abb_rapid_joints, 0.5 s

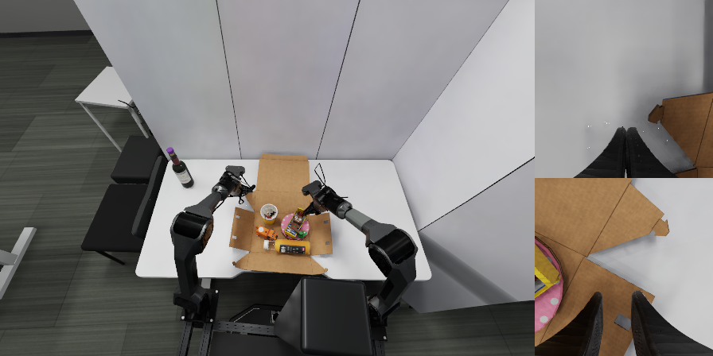R joints 33 106 -72 -19 50 15, 362 -144 118, 30 -8 -95, 42 -88 21, 19. L joints -17 113 -79 11 41 -20, 441 209 97, 33 3 -94, -3 -100 -5, 0. Camera -83 47 1022, 55 3 -84, 3 -100 -1
T_ROB_R: MoveAbsJ [33.4,106.4,-72.2,-18.8,50.1,15.5], vmax, fine, tool0;
T_ROB_R: g_MoveTo 18.9;
T_ROB_L: MoveAbsJ [-16.7,112.8,-79.0,10.5,40.9,-20.2], vmax, fine, tool0;
T_ROB_L: g_MoveTo 0.0;

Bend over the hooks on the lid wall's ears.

T_ROB_R: MoveAbsJ [23.4,107.8,-74.1,-15.5,46.2,23.7], vmax, fine, tool0;
T_ROB_R: g_MoveTo 9.5;
